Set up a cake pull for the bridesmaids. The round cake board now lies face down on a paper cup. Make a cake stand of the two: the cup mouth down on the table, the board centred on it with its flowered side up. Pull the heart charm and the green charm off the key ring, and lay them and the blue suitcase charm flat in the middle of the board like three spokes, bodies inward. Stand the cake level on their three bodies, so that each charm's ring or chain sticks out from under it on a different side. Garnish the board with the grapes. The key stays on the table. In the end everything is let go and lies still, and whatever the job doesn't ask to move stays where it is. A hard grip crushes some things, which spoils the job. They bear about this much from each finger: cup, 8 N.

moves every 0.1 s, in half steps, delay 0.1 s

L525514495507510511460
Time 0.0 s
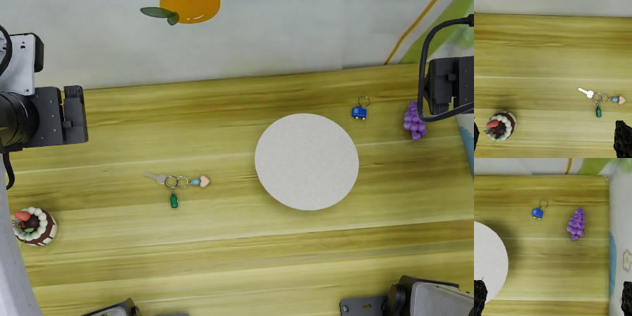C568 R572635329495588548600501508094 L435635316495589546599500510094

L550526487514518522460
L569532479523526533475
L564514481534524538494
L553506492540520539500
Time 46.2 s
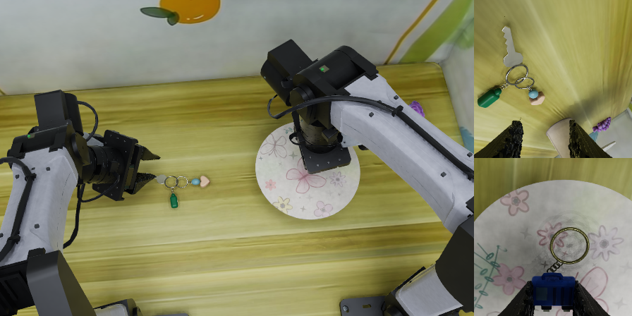C568 R532678318517598505521502402027 L461690319553581526527455585034

R508484481 L501512508489510491500
R505490489 L499506510493506493500
R500494496 L499506510495504493500
R498496502 L501502510494502495500
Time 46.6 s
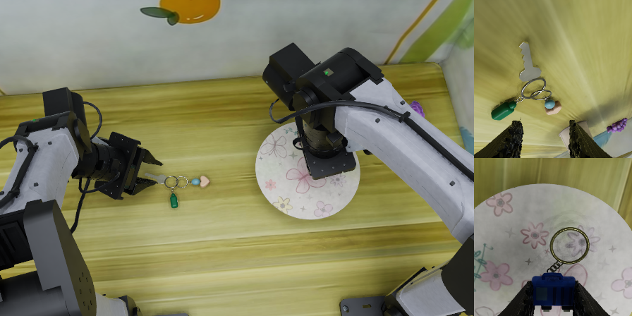C568 R534676315518598503522499402027 L461696318556582515531462587034

R495496506 L499502512494502495500
R495498506 L498500514494502495500
R498500504 L497502512494502497500
L497504510494502497500
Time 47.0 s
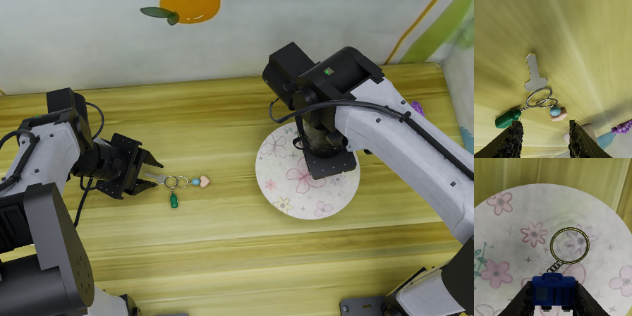C568 R534676315518598504522500402027 L461699318557582511532465588034

L499498510
L499492510
L501488510
L501486510
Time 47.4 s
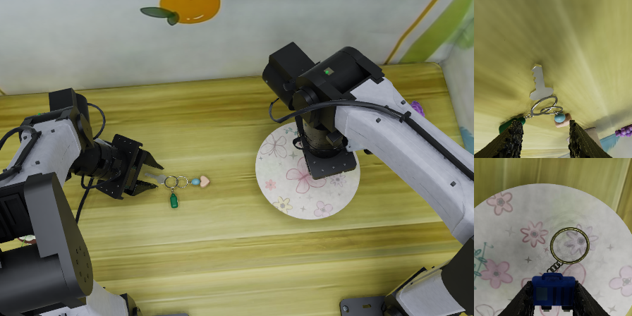C568 R534676315518598504522500402027 L460700318556582509534467588034

L501486510
L501486510
L501488508
L502494504
L504496500
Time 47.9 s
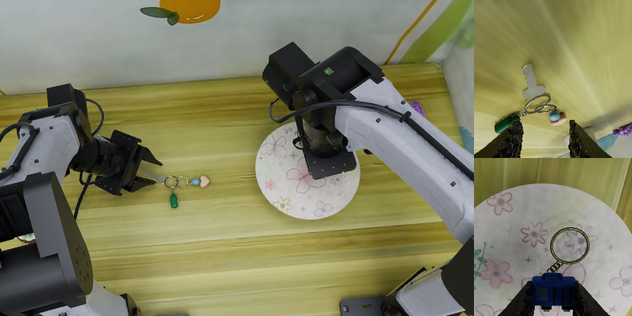C568 R534676315518598504522500402027 L460699319556582509534467588034

L504498500
L504496502
L504496502
L502496502
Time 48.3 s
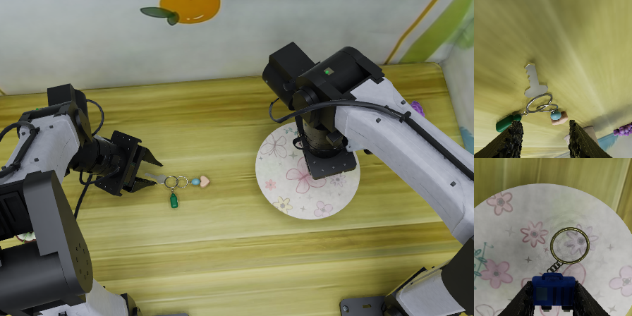C568 R534676315518598504522500402027 L460699319557582508534468589034

L502498502
hold
hold
hold
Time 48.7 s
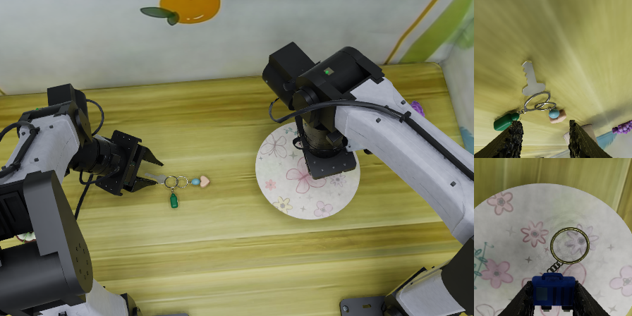C568 R534676315518598504522500402027 L460699319557581509533467588034

R498512504
R497522506
R497528506
R500528502
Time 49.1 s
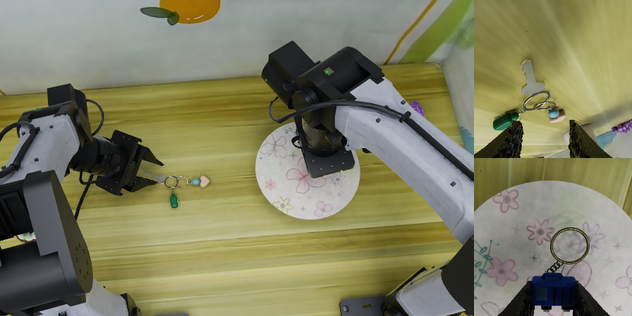C568 R533676316517598505522502402027 L460699319558581509533467588034

R502530500
R502532498
R504532496
R504532496494500497490
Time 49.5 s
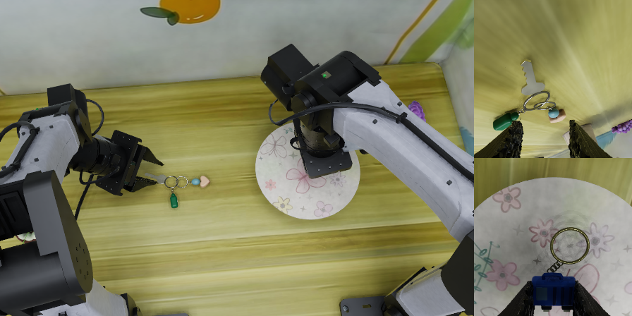C568 R533678317516599506522502402027 L460699319558581509533467588034

R504532496
R504530496
R505524494
R504520496
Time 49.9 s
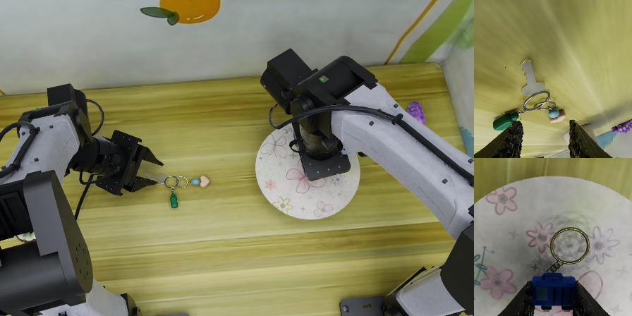C568 R532681317516599506522502402027 L460699319558581509533467588034

R505518494494500497490
R505518492494500497490
R505518492494500497490
R505514494494500497490
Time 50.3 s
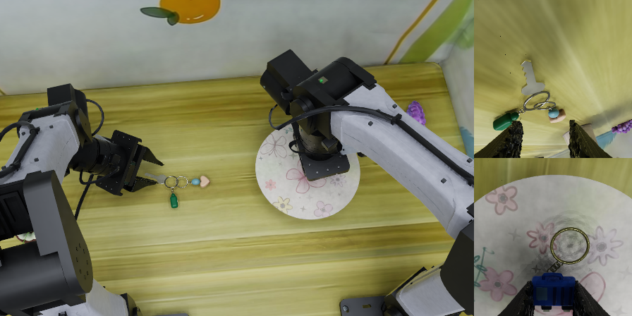C568 R533682317516598506522502402027 L460699319558581509533467588034

R502508498
hold
hold
hold
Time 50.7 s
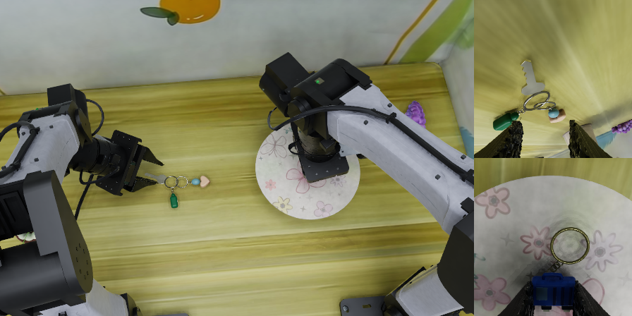C568 R533683316517598504522500402027 L460699319558581509533467588034

R500500498498498500514 L500512500500500500465
R500500498500498500508 L500524500500500500465
L500532500500500500486
L500536498
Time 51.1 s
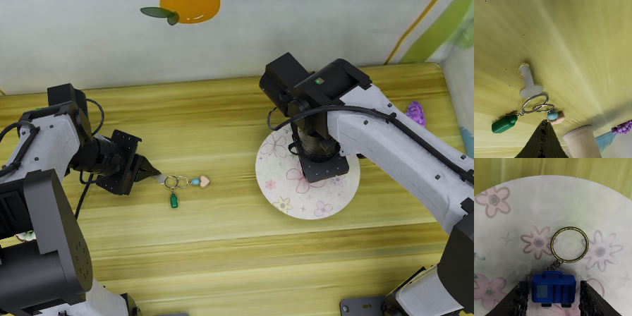C568 R533683316517598504522500403036 L460700320558581510533466588000

R500484500 L503536492
R500468500 L503532492
R490450501500488500500 L501532490496500502500
R480434500500476500500 L497532488
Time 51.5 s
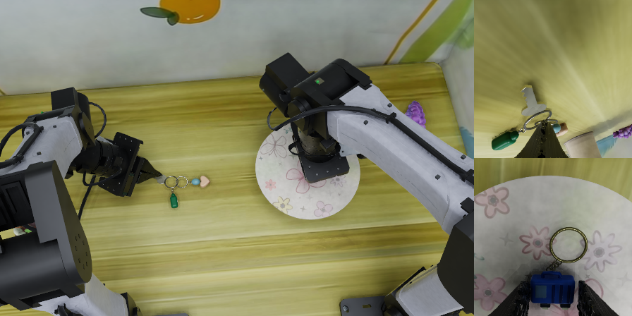C568 R533682316517598504523500403035 L460703320558581510533466588000

R470442497498462500500 L496532481494500503500
R467460490496452496500 L494532477491500507500
R465474488495446493500 L496526479491502507500
R465478492495444493500 L494524483493500507500
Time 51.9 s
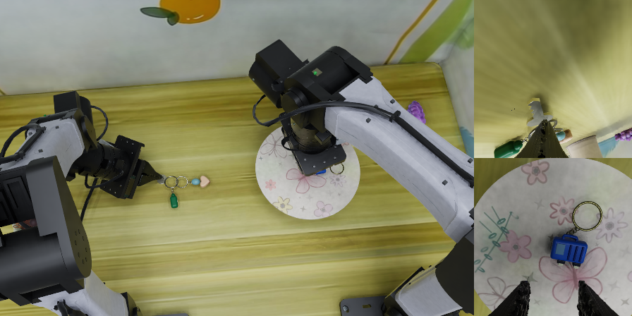C568 R527675317514599509542502409035 L460705320558581509533467589000

R462476498498444496500 L494522485493500505500
R462474500500444496500 L494520485495500506500
R462476500500442496500 L496518483493500505500
R460478500500442496500 L496518483493502505500
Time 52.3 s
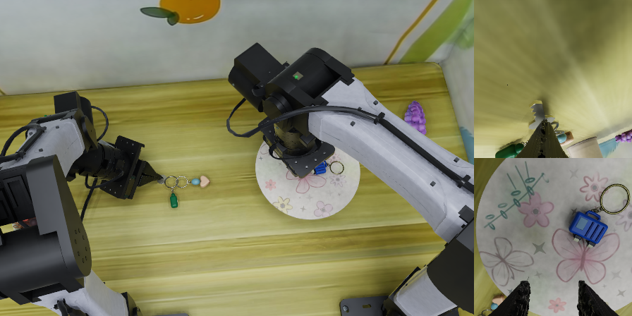C568 R521674317512599511563501422035 L460706320557581509533467589000

R460480502500442496500 L496518483493500505500
R458482501500442496500 L496518483493500505500
R455484503502442498500 L496516485494500503500
R453486503502442498500 L496516485495500506500
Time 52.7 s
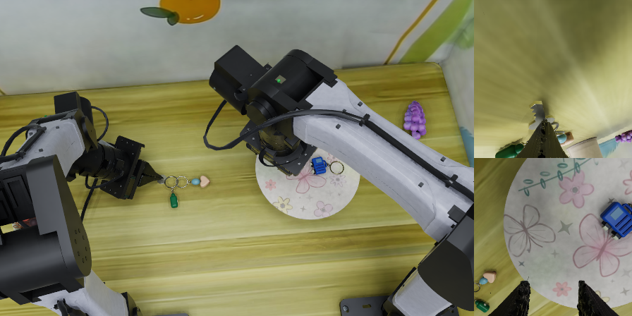C568 R515672317510599513582500443035 L460706320557581509533467589000

R451486505502442500500 L496516485495500506500
R447486508504440502500 L498516486495502506500
R443486508504440504500 L496516485493500505500
R439486509505440507500 L494516485493500505500
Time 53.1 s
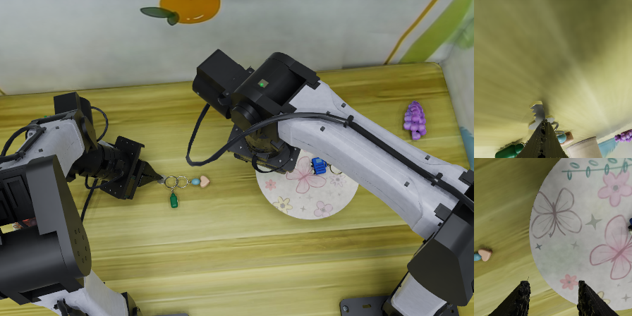C568 R509673317508599514595497468035 L460706320558581509532467589000

R436488511505440507500 L494516485493500505500
R438490511505440507500 L494516485493500505500
R440498512505440507500 L496516485493502505500
R442502512505440509500 L496516485493502505500
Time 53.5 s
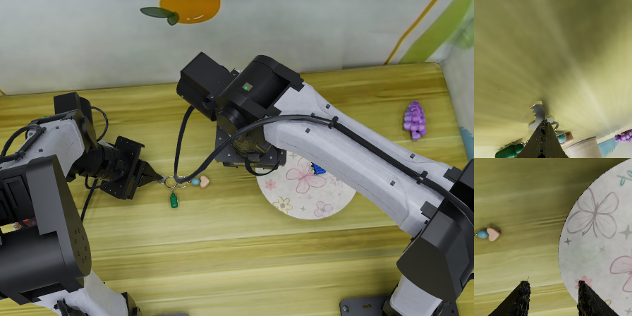C568 R503673317504599514600496496035 L460706320558581509532467589000

R444508512505440509500 L496516485493502505500
R447512510505440511500 L494516485493502505500
R449520508505440509500 L494516485493500505500
R451528507503440508500 L496516485493500505500
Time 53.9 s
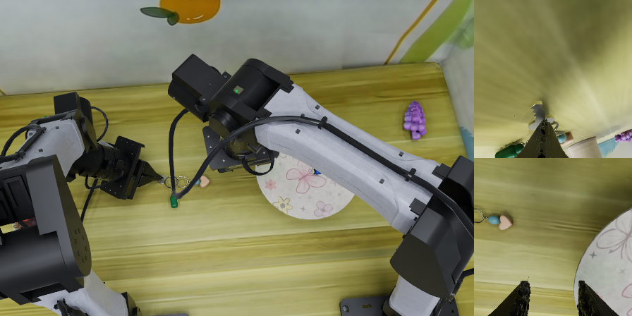C568 R498675318499599514597497524035 L460706320558581509532467589000

R453536505503440506500 L496516485493502505500
R455538505503440506500 L496516485493502505500
R455538505503438506500 L494516485495500506500
R453536505503438508500 L494516485493500505500
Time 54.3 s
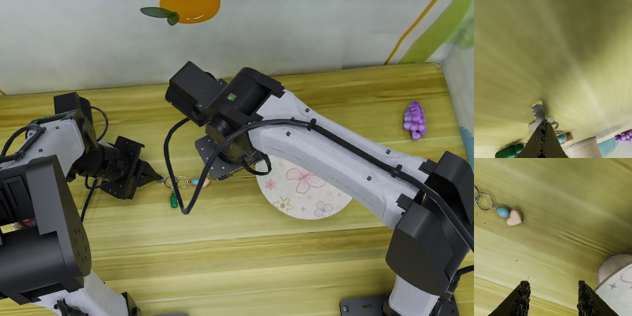C568 R495681318496599512587498549035 L460706320558581509532467589000

R451536505503438508500 L496516485493502505500
R453538503503438508500 L496516485493502505500
R453538505503438508500 L496516485493502505500
R453538503503438508500 L494516485493500505500
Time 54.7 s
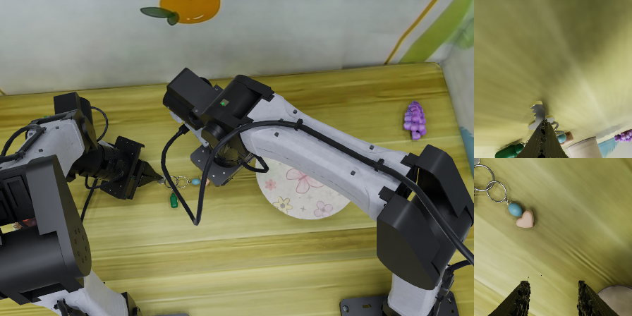C568 R491687318492599509570499572035 L460706320558581509532467589000

R453538503503438510500 L494516485493502505500
R453538503503438510500 L494516485493502505500
R462524502503456510500 L496516485493502505500
R462522502503458510500 L496516485493502505500
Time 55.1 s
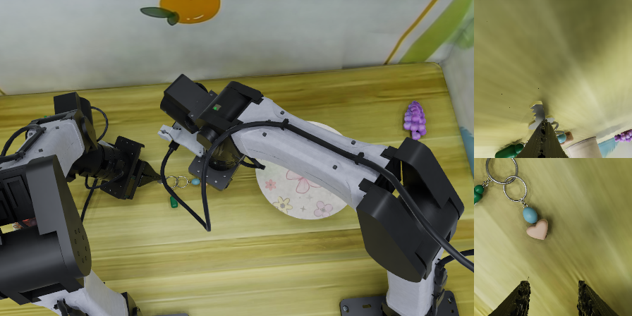C568 R488693318490599506547500588035 L460706320558581509532467589000

R464520502503462508500 L496516485493500505500
R466522502501462508500 L494516485493500505500
R470518501501472508500 L494516485493502505500
R470512501501474508500 L496516485493502505500
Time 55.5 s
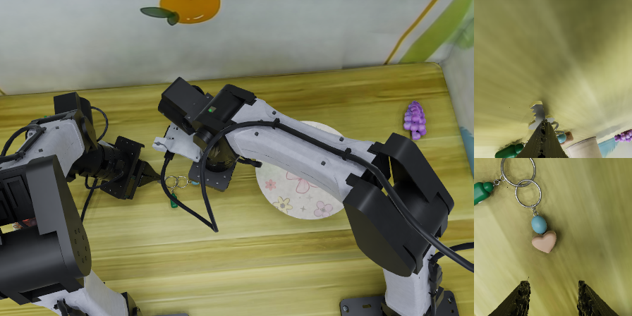C568 R486697318488599503531500595035 L460706320558581509532467589000

R468510502503476510500 L496516485493502505500
R468514500501474508500 L496516485493500505500
R468516500501474508500 L494516485493500505500
R468514500501474508500 L494516485493502505500
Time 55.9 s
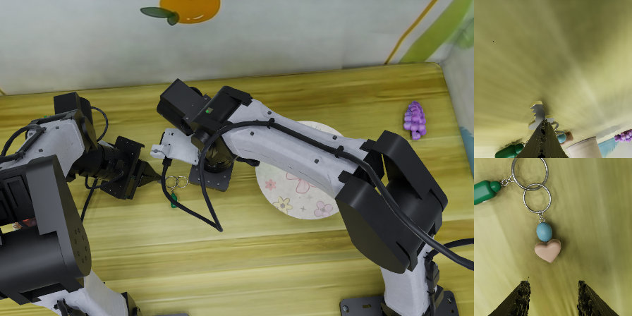C568 R484699318488599502520501598035 L460706320558581509532467589000

R470506503501482508500 L494516485493502505500
R472500503501488510500 L496516485493502505500
R472494503503492510500 L496516485493502505500
R472492503503496510500 L496516485493500505500
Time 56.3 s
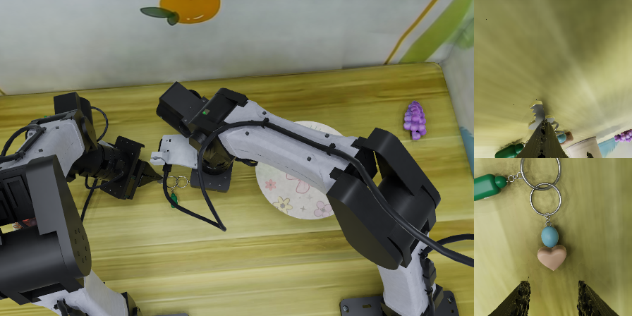C568 R484702318488599500513502599035 L460706320558581509532467589000

R473492505503496510500 L494516485493500505500
R473492503503498510500 L494516485493502505500
R475492503501498508500 L496516485493502505500
R482494502501498506500 L496516485493502505500
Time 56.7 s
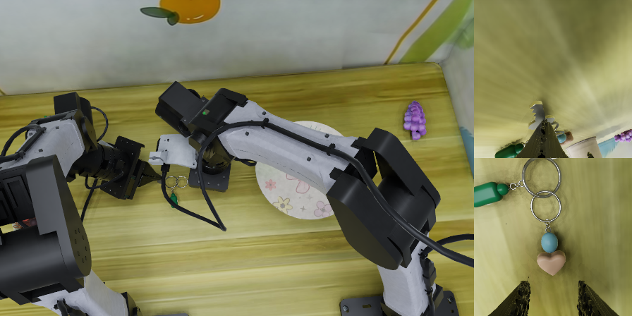C568 R482701318486599500512501599035 L460706320558581509532467589000

R488494503 L496516485493502505500
R494496503 L494516485493500505500
R496498504 L494516485493500505500
R498498502 L494516485493502505500
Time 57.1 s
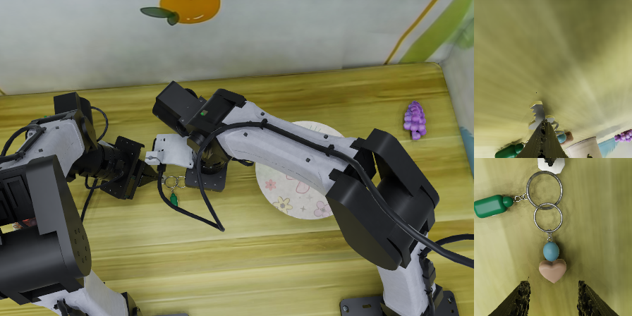C568 R481701318484599501511501599035 L460706320558581509532467589000

L496516485493502505500
L496516485493502505500
L496516485493502505500
R500514498 L494516485493500505500
R500522496 L494516485493500505500
R501530494 L494516485493502505500
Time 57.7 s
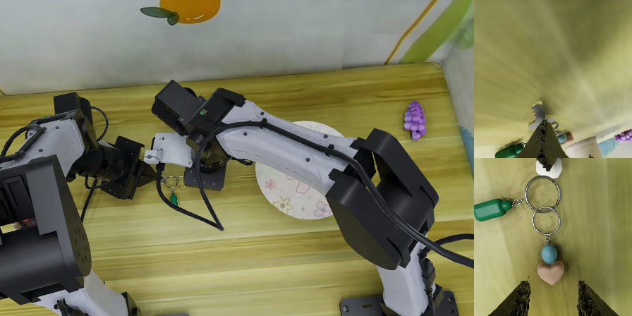C568 R480701319483599501511501599035 L460706320558581509532467589000

R503532492 L496516485493502505500
R509530491 L496516485493502505500
R511530491 L496516485493502505500
R513532491 L494516485493502505500
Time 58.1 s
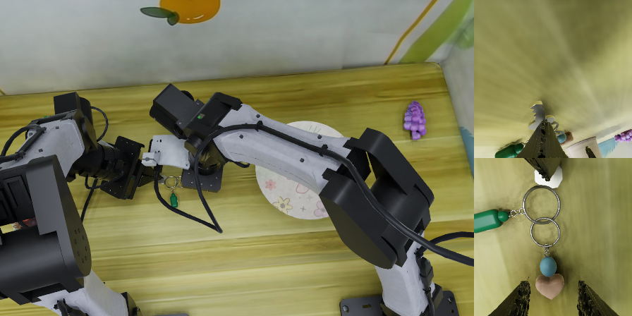C568 R479703319482598502510500599035 L460706320558581509532467589000

R513534491 L494516485493500505500
R513536491 L494516485493500505500
R513530491 L496516485493502505500
R513522491 L496516485493502505500
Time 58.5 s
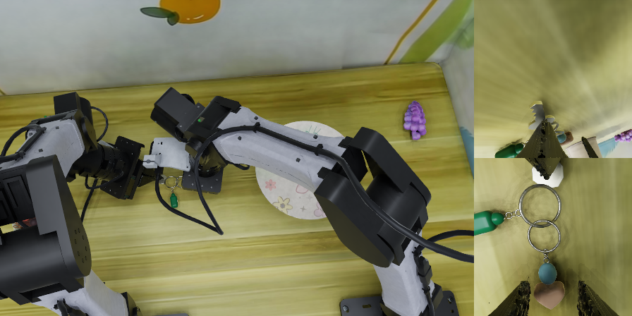C568 R479706319482598502510500599035 L460706320558581509532467589000

R513516491 L496516485493502505500
R513516489 L494516485493502505500
R515516490 L496516485493502505500
R515516490496502496500 L496516485493502505500
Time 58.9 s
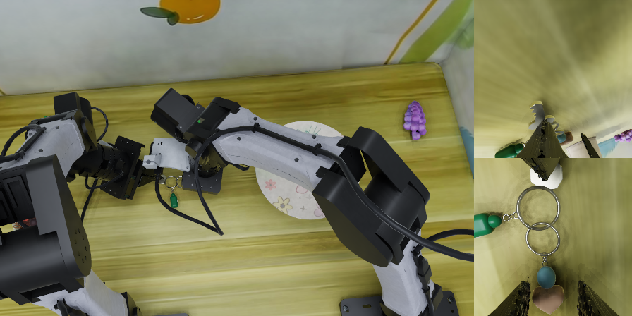C568 R478706319482598502510500599035 L460706320558581509532467589000

R513512491 L496516485493500505500
R506504497 L494516485493500505500
R504502496 L494516485493500505500
R504502496 L494516485495502506500
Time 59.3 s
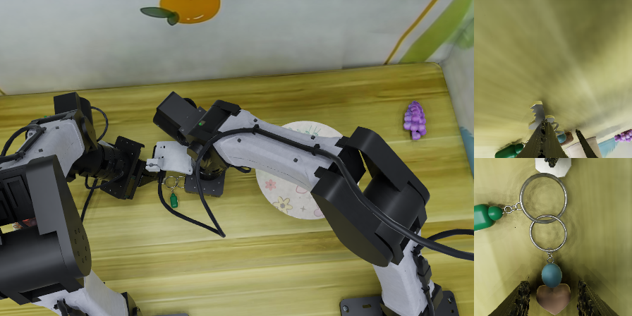C568 R480708318483599501510501599035 L460706320558581509532467589000

R504502496 L496516485493502505500
R504502496 L496516485493502505500
R504502498 L496516485493502505500
R504502498 L494516485493500505500
R504502496 L494516485493500505500
R504502496 L496516485493502505500
R504502498 L496516485493502505500
R504502498 L496516485493502505500
R504502496498500498476 L494516485493502505500
R504502498498500498476 L494516485493502505500
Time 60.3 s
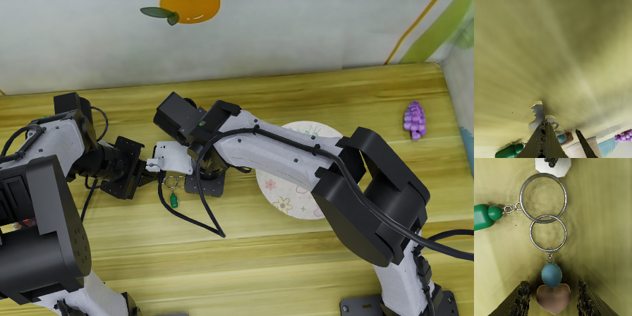C568 R480708318483599501510501599029 L460706320558581509532467589000

R504502498500500498488 L494516485493500505500
R504502498500500498491 L496516485493500505500
R504502498500500498491 L496516485493502505500
R504502498500500498491 L496516483493502505500
R504502498 L494516485493502505500
R504502498 L494516485493502505500
R512500499 L496516485493502505500
R520498498 L496516483493502505500
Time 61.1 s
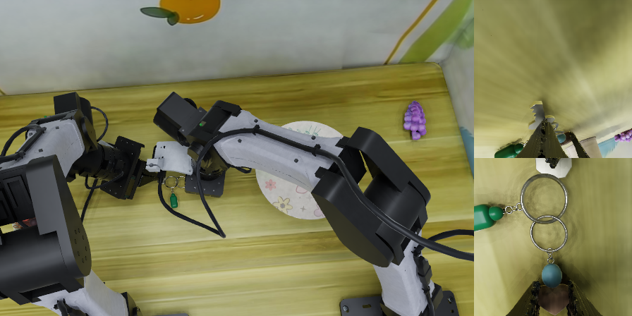C568 R480708318483598501510501599021 L460706320558581509532467589000

R528490499 L496516485493500505500
R536484498 L494516485493500505500
R539454494496496496490 L494516485493502505500
R539426494497492494490 L494516485495502508500
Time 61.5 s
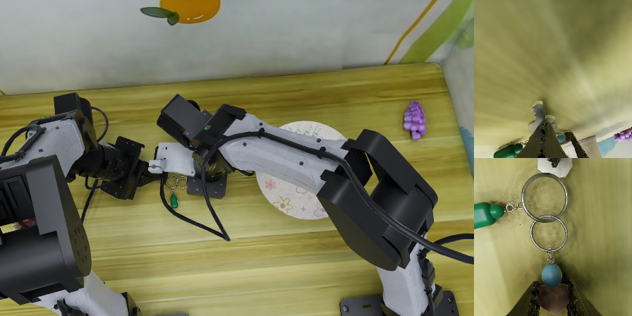C568 R481708317481598502510500600021 L461706320559581509532467589000

R547396495497476494490 L491518487495502508500
R540368502502462502490 L491516487495502508500
R533350512505452509490 L491516487495502508500
R533348508505448511490 L493516487493502507500
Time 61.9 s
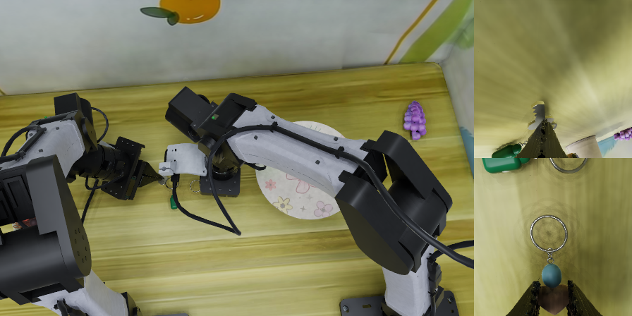C568 R487700315487599497501503600021 L461706320559581509532467589000

R540358500503444508490 L491516487493502507500
R545366493501442506490 L491516487493500507500
R556380488499440506490 L491516487495500508500
R564388487499440506490 L491516487495502508500
